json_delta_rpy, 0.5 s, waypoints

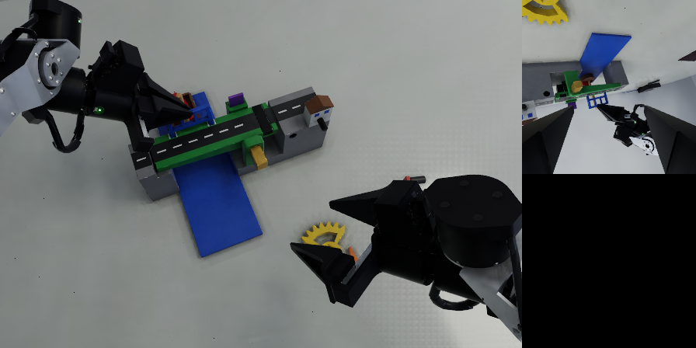R 239 -100 166, 56 62 -55, -56 77 30, 83. L 461 38 133, 3 -79 -61, 98 15 -14, 7. Camera 109 2 636, 41 -9 -91, -22 -98 0

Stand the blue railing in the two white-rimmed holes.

{"right": {"position": {"x": 0.0, "y": 0.1, "z": 0.0}, "grip": 0.95}, "left": {"position": {"x": -11.8, "y": 1.5, "z": -1.7}, "rotation": {"roll": 2.0, "pitch": -7.0, "yaw": 0.0}, "grip": 0.00}}
